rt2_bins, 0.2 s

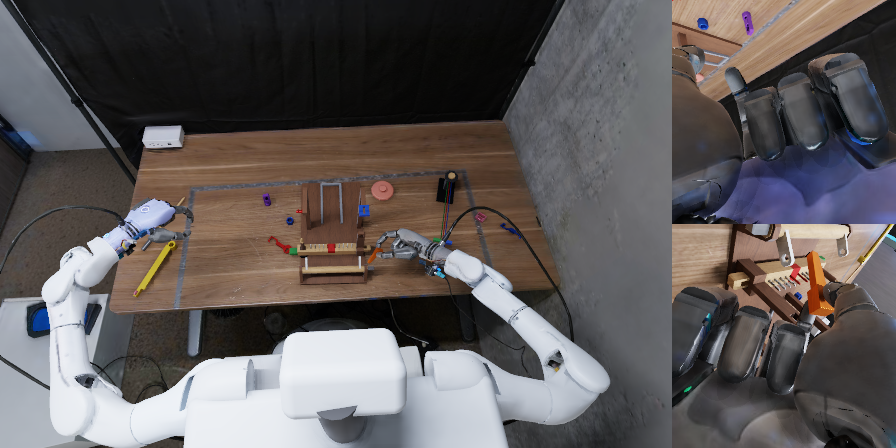R 418 -137 162, -20 82 -53, -93 1 36, 11, tips -56 -156 233, -54 -174 233, -27 -148 136, -6 -149 133, 15 -156 127. L 465 401 273, 18 -38 -91, 96 -13 25, 21, tips -53 156 228, -51 185 228, -23 156 128, -5 159 123, 14 165 116. Camera -113 17 1304, 48 -2 -87, -4 -100 0

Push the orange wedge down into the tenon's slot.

0 140 124 122 107 115 136 255 128 128 128 128 128 128 128 128 128 128 128 128 128 128 128 128 129 129 128 128 129 189 128 128 128 128 128 128 128 128 128 128 128 128 128 128 128
